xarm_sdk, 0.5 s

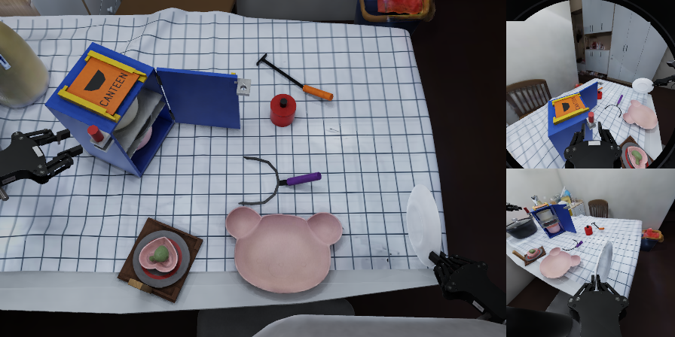R 235 -248 132, 75 50 -44, 46 -87 -19, 3. L 404 368 252, 57 -73 -37, -78 -62 0, 32. Camera 116 73 856, 37 -1 -93, -1 -100 0
right.set_servo_cartesian([235.2, -247.5, 132.3, -156.0, -61.4, 6.6])
right.set_gripper_position(37)
left.set_servo_cartesian([404.4, 368.3, 251.9, 179.8, -68.0, -51.5])
left.set_gripper_position(386)

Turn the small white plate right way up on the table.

right.set_servo_cartesian([254.0, -255.7, 120.9, -218.8, -59.5, 73.7])
right.set_gripper_position(0)
left.set_servo_cartesian([404.4, 368.4, 251.7, 180.0, -68.0, -51.7])
left.set_gripper_position(408)
